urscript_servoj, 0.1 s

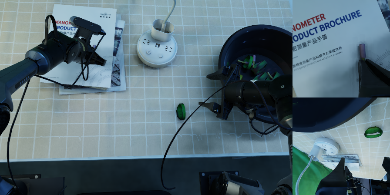R joints -15 74 -43 41 59 69, 256 -237 146, 30 49 -81, -94 31 -17, 73. L joints -30 109 -71 5 32 -4, 401 105 57, 37 -17 -91, -41 -91 0, 5. Camera 5 -1 851, 31 -8 -95, -1 -100 9
servoj([-0.2615, 1.2875, -0.7475, 0.7138, 1.0336, 1.2008]) # right
rq_move(68) # right
servoj([-0.5187, 1.9011, -1.2392, 0.0794, 0.5502, -0.0743]) # left
rq_move(241) # left

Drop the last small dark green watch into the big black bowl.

servoj([0.0079, 1.4025, -0.6982, 0.7578, 0.9428, 1.1573]) # right
rq_move(70) # right
servoj([-0.5236, 1.7400, -1.1351, -0.0190, 0.6676, 0.1822]) # left
rq_move(255) # left
